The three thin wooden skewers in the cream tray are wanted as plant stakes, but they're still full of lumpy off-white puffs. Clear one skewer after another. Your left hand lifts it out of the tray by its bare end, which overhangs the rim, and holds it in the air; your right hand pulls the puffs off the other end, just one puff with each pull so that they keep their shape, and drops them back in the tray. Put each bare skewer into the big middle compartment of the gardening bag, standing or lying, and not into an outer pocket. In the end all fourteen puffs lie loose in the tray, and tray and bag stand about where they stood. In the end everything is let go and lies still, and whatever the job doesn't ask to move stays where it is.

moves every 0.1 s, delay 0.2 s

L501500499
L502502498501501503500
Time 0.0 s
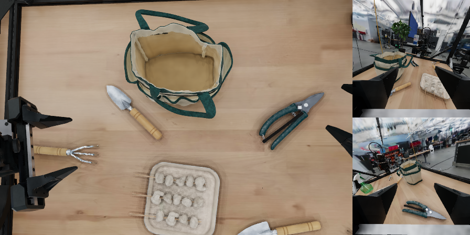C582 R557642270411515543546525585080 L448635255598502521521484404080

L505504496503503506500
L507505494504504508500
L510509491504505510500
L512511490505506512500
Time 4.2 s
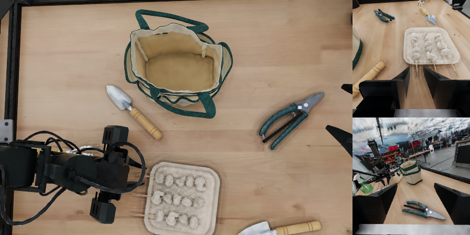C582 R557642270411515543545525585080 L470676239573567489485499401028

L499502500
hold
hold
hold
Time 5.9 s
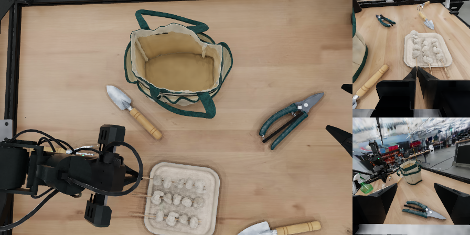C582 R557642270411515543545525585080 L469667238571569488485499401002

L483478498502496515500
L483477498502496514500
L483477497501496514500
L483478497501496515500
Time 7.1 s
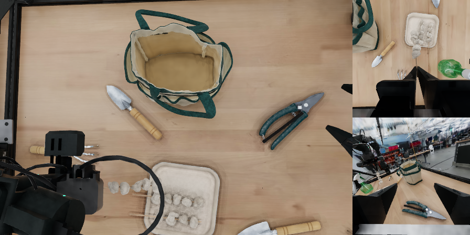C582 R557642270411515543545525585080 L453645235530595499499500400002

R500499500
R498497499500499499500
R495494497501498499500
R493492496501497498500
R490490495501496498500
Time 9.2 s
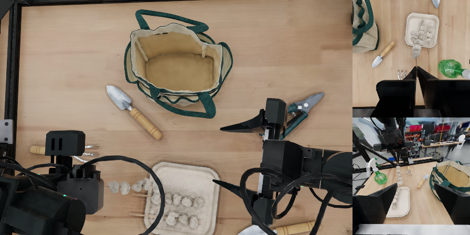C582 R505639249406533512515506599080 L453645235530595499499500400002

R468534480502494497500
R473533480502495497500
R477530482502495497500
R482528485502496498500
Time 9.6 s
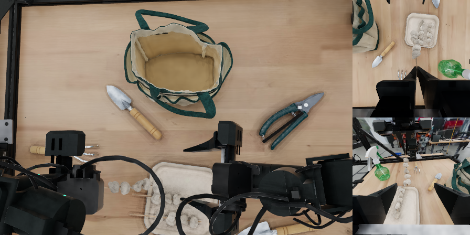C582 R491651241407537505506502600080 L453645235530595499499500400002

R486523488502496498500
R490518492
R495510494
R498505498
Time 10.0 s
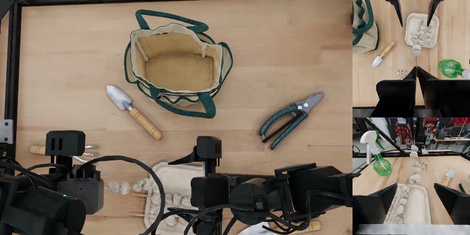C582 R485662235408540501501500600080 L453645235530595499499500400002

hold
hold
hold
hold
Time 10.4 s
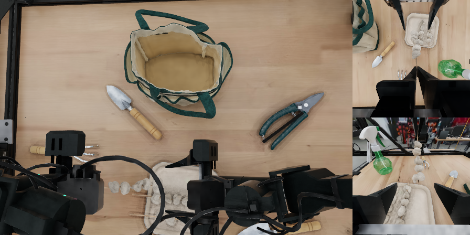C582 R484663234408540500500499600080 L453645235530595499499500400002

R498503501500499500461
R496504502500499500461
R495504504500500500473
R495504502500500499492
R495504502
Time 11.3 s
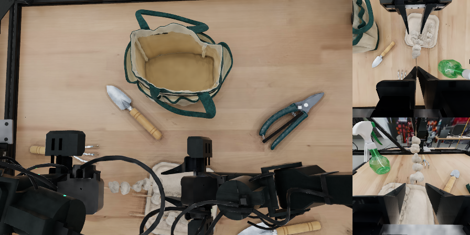C582 R481666236409541500500500600041 L453645235530595499499500400002

R492495501
R496496500
hold
hold
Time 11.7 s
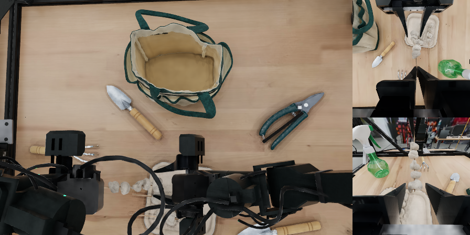C582 R477663236409541500500500600041 L453645235530595499499500400002

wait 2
R500500499501500501494
R500500499501500501494
R500499499500500501488
R500500500500500500488
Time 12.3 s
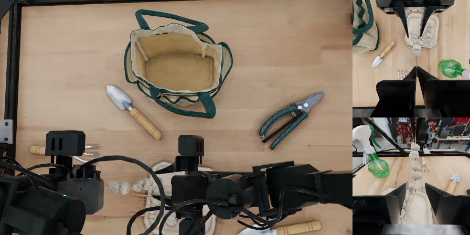C582 R478663236408540500499499600038 L453645235530595499499500400002

R500501500500500500488
R500500500500500500488
R502501500500500500488
R502501499500500500489
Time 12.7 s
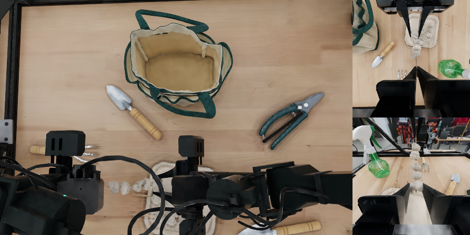C582 R478663236408540500499499600022 L453645235530595499499500400002

R507505500500500500494
R510507500500500500494
R512509499500500500494
R511509499500500500504
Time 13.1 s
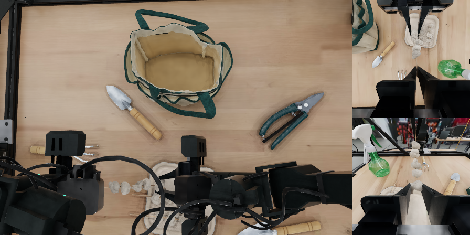C582 R480665236408540500499499600020 L453645236530595500499500400002

R507505500
R507503501
R508504501
R509505501
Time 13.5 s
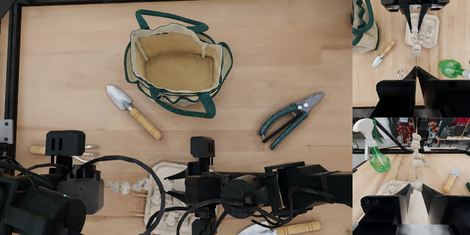C582 R483667235408540499499499600020 L453645236530595500499500400002

R507504501
R506504502
R506503501
R506502501
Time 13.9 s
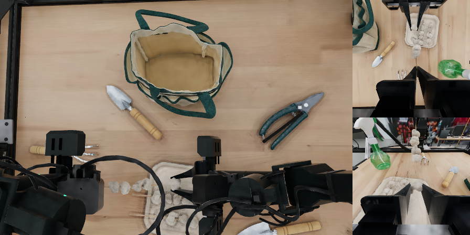C582 R486669236408540499499499600020 L453645236530595500499500400002

R505502501
R505502501
R504502501
R504503501
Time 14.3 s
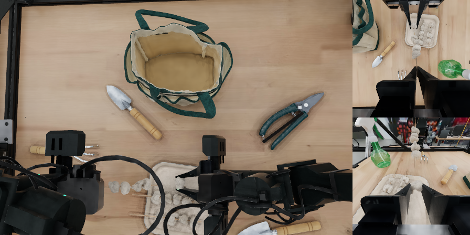C582 R489670236408540499499499600020 L453645236530595500499500400002

R504502501
R504502501
R504502501
R504502501
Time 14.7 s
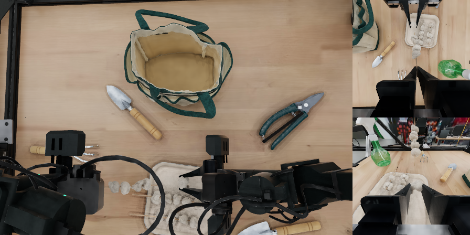C582 R490671236408540499499499600020 L453645236530595500499500400002

R504502501
R504502501
R504502501
R503501500
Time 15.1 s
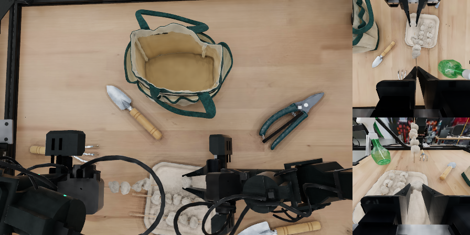C582 R492672237408540499499499600020 L453645236530595500499500400002

hold
hold
hold
hold
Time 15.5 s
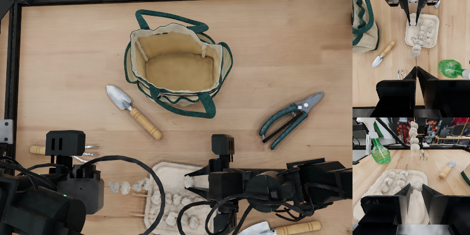C582 R493672237408540499499499600020 L453645236530595500499500400002

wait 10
R500498499500500500521
R500497500500500500521
R481487499500500500515
R462476498
R453470497
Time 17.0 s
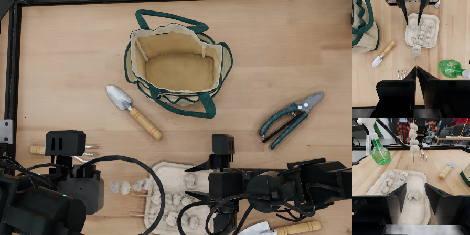C582 R492671237408540500499499600039 L453645236530595500499500400002

R455473496
R470482497
R485490499
R496499500
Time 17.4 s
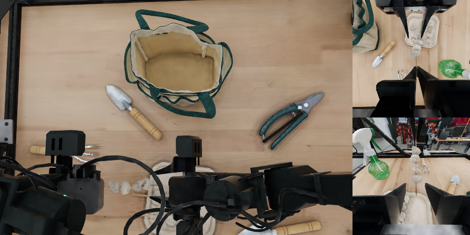C582 R475661236408540500500499600040 L453645236530595500499500400002

hold
hold
hold
hold
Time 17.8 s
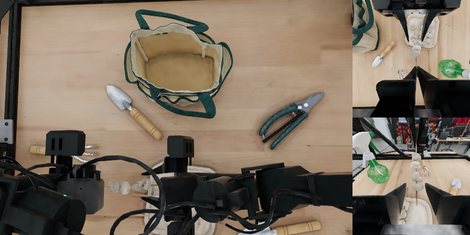C582 R473660236408540500500499600040 L453645236530595500499500400002

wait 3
R500500502500500500494
R501501504500500500494
R501501502500500500488
R500500501500501500488
R500500500500500500488
R500500501500500500488
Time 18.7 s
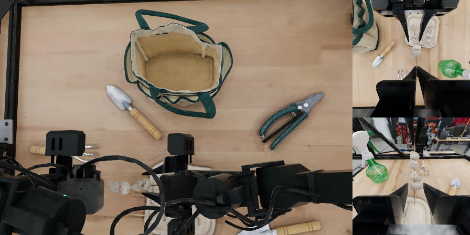C582 R473660236408540500500499600029 L453645236530595500499500400002

R502502500500500500488
R503502500500500500489
R507505500500500500490
R511508499500500500490
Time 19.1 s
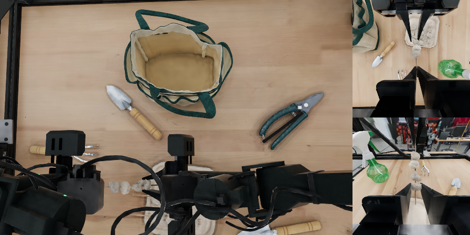C582 R473661236408540500500499600017 L453645236530595500499500400002

R512508500500501500494
R512509500500500499494
R512509500500500499494
R512509500500500500504
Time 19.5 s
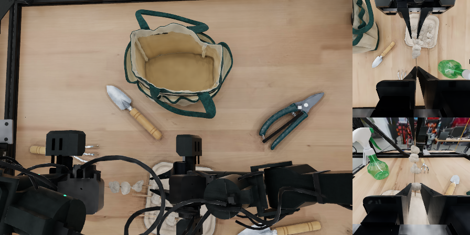C582 R477663236408540500500499600017 L453645236530595499499500400002

R511508501
R510507500
R507505500
R505503498
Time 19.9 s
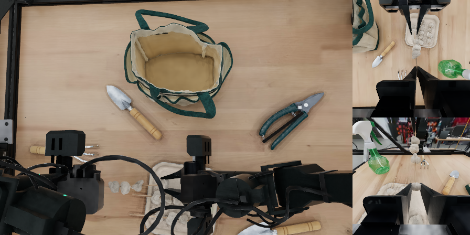C582 R482666236409540500499499600017 L453645236530595500499500400002

R504503497
R505504497
R504504498
R504504499
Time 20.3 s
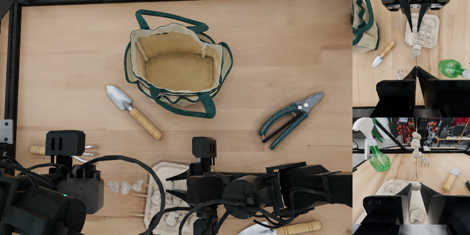C582 R484668235408540500499499600017 L453645236530595500499500400002

R503503498
R503503498
R503503498
R503503499
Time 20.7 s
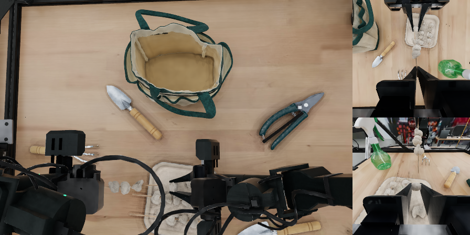C582 R485669234408540500499499600017 L453645236530595500499500400002

R503503498
R504503497
R503503498
R503503499
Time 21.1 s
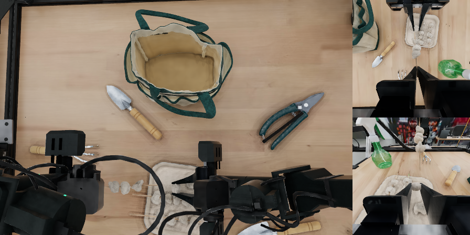C582 R487670233408540500499499600017 L453645236530595500499500400002

R503503499
R503503498
R502502499
hold
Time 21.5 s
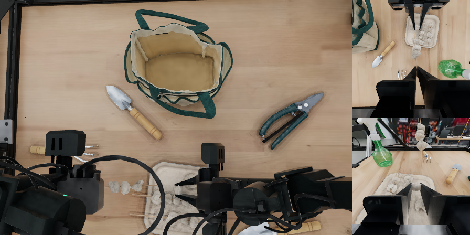C582 R488672233408540500499499600017 L453645236530595500499500400002

hold
hold
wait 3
R500498500499500500525
R500498500499500499525
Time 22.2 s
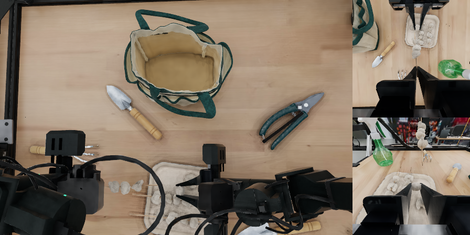C582 R488672232408540500499499600017 L453645236530595500499500400002

R486484504499500500517
R472472509
R468471508
R472478505
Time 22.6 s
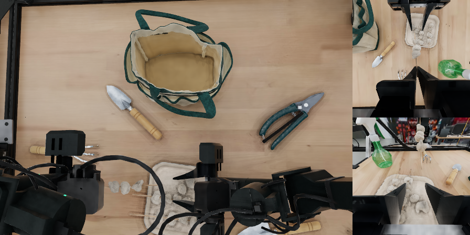C582 R483667234408540500500500600040 L453645236530595500499500400002

R473482503
R473482502
R481487502
R489492501
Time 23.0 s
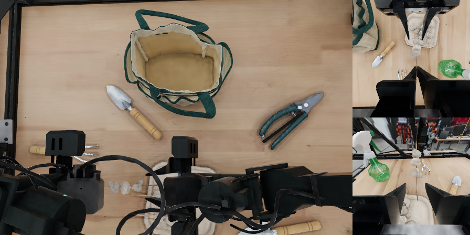C582 R473660236408540500500500600040 L453645236530595500499500400002

R496497499
hold
hold
hold
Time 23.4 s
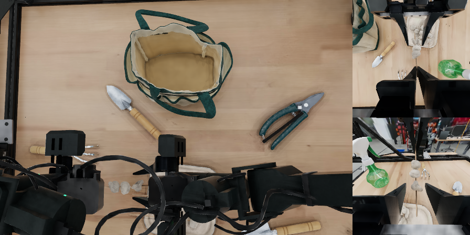C582 R469657236409540500500500600040 L453645236530595500499500400002

R500500502502500500494
R499500503502500500494
R499500502501500500488
R500500501500499500488
R500501500500500500488
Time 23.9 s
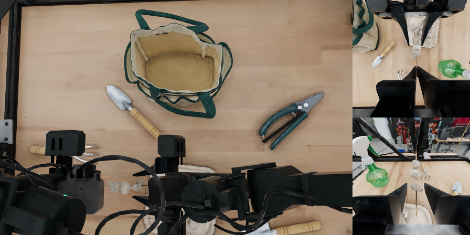C582 R469657236409540500500499600034 L453645236530595500499500400002

R500501499500500500488
R501500500500500500488
R502501501500500500490
R507505499500500500492
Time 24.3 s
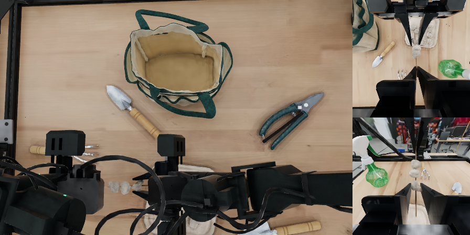C582 R469658236409541500499499600015 L453645236530595500499500400002

R511508500500500500493
R512509499500500500495
R513510499500500500495
R513510500500500500504
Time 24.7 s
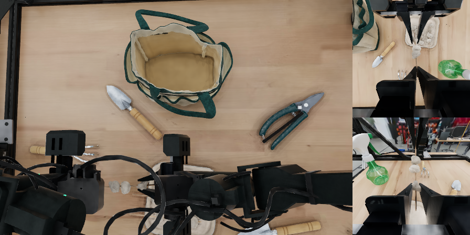C582 R472659236408540500499499600013 L453645236530595500500500400002

R510508500
R509507499
R510507499
R511507499
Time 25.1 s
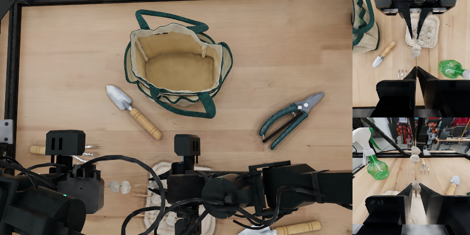C582 R476662236408540500499499600013 L453645236530595500500500400002

R510508500
R509507500
R508505499
R508506499
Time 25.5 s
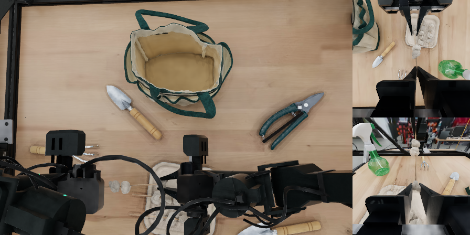C582 R480665236408540500499498600013 L453645236530595500500500400002

R506504499
R504504500
R503504501
R502504502
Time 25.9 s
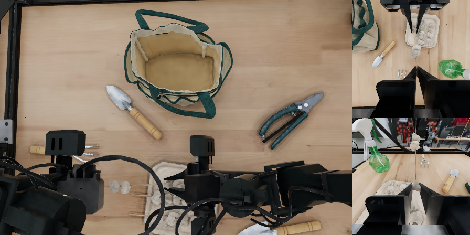C582 R483667236409540500499498600013 L453645236530595500499500400002

R502505502
R503505501
R503505501
R502504501
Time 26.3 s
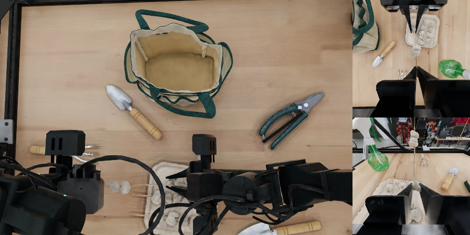C582 R484668237408540500500498600013 L453645236530595500499500400002

R502504502
R502504501
R503504501
R503505501
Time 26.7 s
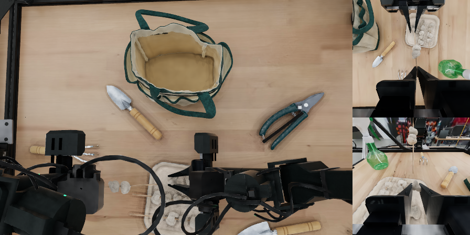C582 R485670238408540500500499600013 L453645236530595500499500400002

R502504501
R502504501
R501503500
hold
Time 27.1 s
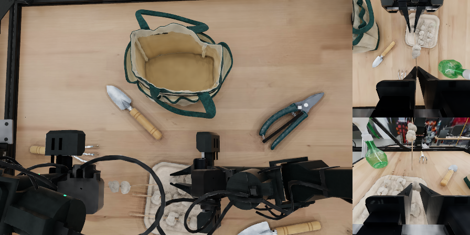C582 R485671238408540500500499600013 L453645236530595500499500400002

hold
hold
hold
R500498501500500500528
R500497500500500500528
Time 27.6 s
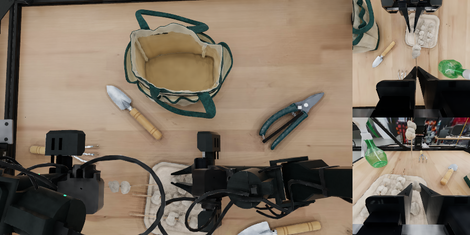C582 R486672238408540500500499600013 L453645236530595500499500400002

R491484496500500500520
R482472493
R471468493
R464471497
